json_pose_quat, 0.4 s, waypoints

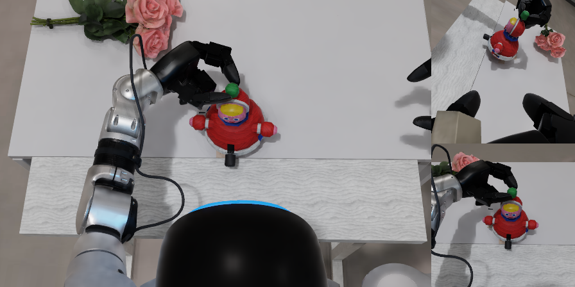R 299 -251 202, 13 83 -55, 89 14 43, 49, tips -12 47 129, -16 105 126, -48 36 55. L 338 14 176, -50 -87 0, 87 -50 1, 18, tips 17 72 123, 17 96 127, 51 47 52. Camera -1 2 845, 35 5 -93, -1 -100 -6
{"right": {"position": [0.299, -0.251, 0.202], "rotation": [0.200, -0.493, -0.728, -0.432], "gripper": 0.049, "thumb": [-0.012, 0.047, 0.129], "index": [-0.016, 0.105, 0.126], "middle": [-0.048, 0.036, 0.055]}, "left": {"position": [0.338, 0.014, 0.176], "rotation": [0.358, 0.613, 0.351, -0.610], "gripper": 0.018, "thumb": [0.017, 0.072, 0.123], "index": [0.017, 0.096, 0.127], "middle": [0.051, 0.047, 0.052]}}

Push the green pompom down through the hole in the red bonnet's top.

{"right": {"position": [0.300, -0.251, 0.202], "gripper": 0.054, "thumb": [-0.012, 0.048, 0.129], "index": [-0.016, 0.104, 0.126]}, "left": {"position": [0.338, 0.014, 0.170], "rotation": [0.355, 0.616, 0.354, -0.608], "gripper": 0.000}}
